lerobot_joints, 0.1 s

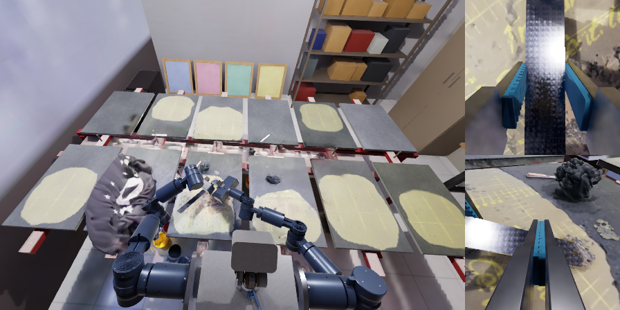R joints 154 -116 4 41 22 -22 -143, 552 193 34, 56 72 -40, 82 -56 13, 0. L joints -144 -82 144 -94 -45 105 -29, 503 232 31, 19 -13 -97, -55 -83 0, 28. Camera -55 58 1063, 64 2 -77, 5 -100 2
{"right_j1.pos": 154.0, "right_j2.pos": -115.7, "right_j3.pos": 4.1, "right_j4.pos": 41.0, "right_j5.pos": 21.8, "right_j6.pos": -22.1, "right_j7.pos": -142.6, "right_grip.pos": 0, "left_j1.pos": -144.3, "left_j2.pos": -82.4, "left_j3.pos": 144.4, "left_j4.pos": -93.6, "left_j5.pos": -44.6, "left_j6.pos": 104.5, "left_j7.pos": -29.1, "left_grip.pos": 30}

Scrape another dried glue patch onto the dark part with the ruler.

{"right_j1.pos": 153.8, "right_j2.pos": -115.2, "right_j3.pos": 4.7, "right_j4.pos": 40.3, "right_j5.pos": 20.8, "right_j6.pos": -21.4, "right_j7.pos": -142.0, "right_grip.pos": 0, "left_j1.pos": -146.1, "left_j2.pos": -84.7, "left_j3.pos": 144.6, "left_j4.pos": -88.7, "left_j5.pos": -44.5, "left_j6.pos": 103.5, "left_j7.pos": -27.6, "left_grip.pos": 0}
